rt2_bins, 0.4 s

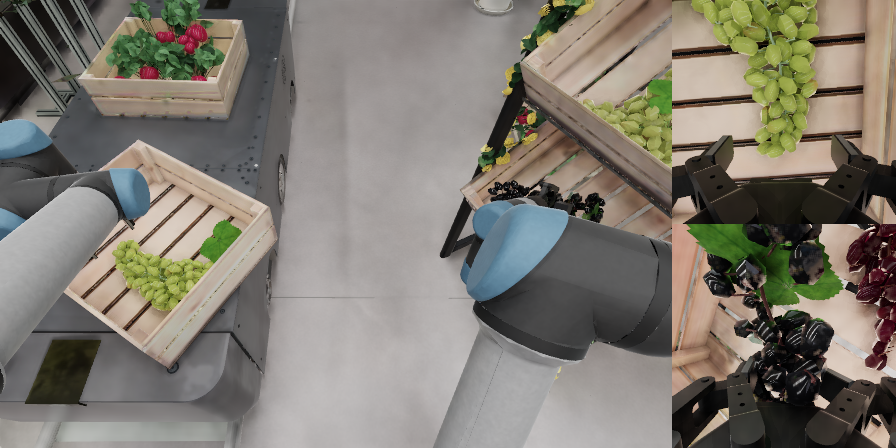R 682 -527 94, 46 -77 -45, -58 13 -80, 48. L 566 480 135, 0 0 -100, -81 58 0, 85. Camera 148 -9 800, 57 0 -82, 0 -100 0

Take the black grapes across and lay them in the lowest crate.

0 139 120 116 129 142 135 223 128 129 119 128 128 128 0
